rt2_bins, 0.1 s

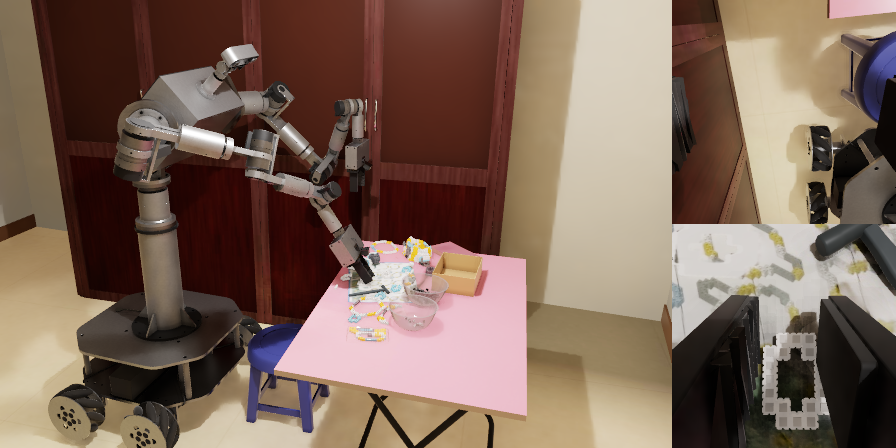R 523 37 29, 56 6 -83, 11 -99 0, 23. L 352 446 199, 1 0 -100, -2 -100 0, 72. Camera 1036 -1677 859, -32 88 -34, 94 34 0

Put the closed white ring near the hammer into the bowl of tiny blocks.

0 128 128 128 128 128 129 181 128 128 128 128 128 128 3
